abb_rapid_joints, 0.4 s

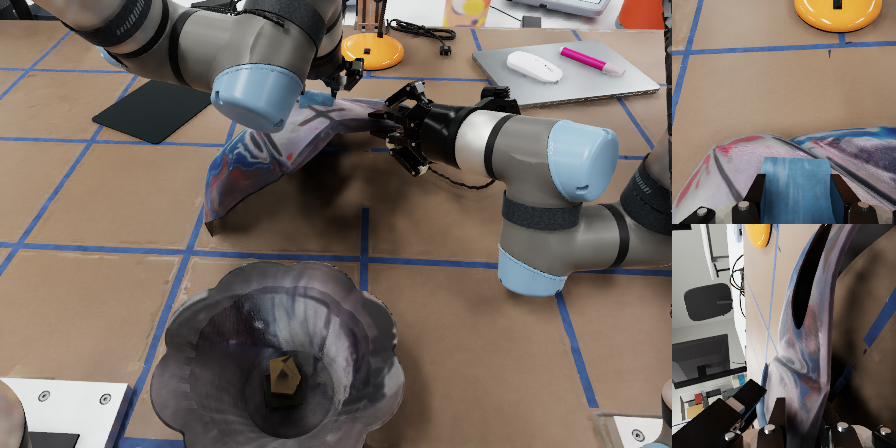R joints 99 -45 134 -246 -57 84, 507 -14 86, 67 66 -34, -33 -15 -93, 22. L joints -111 -113 -119 -5 102 -16, 568 80 101, 58 2 -81, -2 -100 -4, 44. Camera -68 11 481, 68 5 -73, 6 -100 -1
T_ROB_R: MoveAbsJ [98.8,-45.3,133.9,-245.7,-56.6,84.0], vmax, fine, tool0;
T_ROB_R: g_MoveTo 21.7;
T_ROB_L: MoveAbsJ [-111.1,-112.6,-119.2,-5.1,102.5,-15.7], vmax, fine, tool0;
T_ROB_L: g_MoveTo 44.4;

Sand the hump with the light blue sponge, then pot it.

T_ROB_R: MoveAbsJ [98.7,-45.2,134.1,-245.4,-56.6,83.8], vmax, fine, tool0;
T_ROB_R: g_MoveTo 0.3;
T_ROB_L: MoveAbsJ [-108.0,-111.0,-126.3,6.8,97.3,-14.6], vmax, fine, tool0;
T_ROB_L: g_MoveTo 4.5;
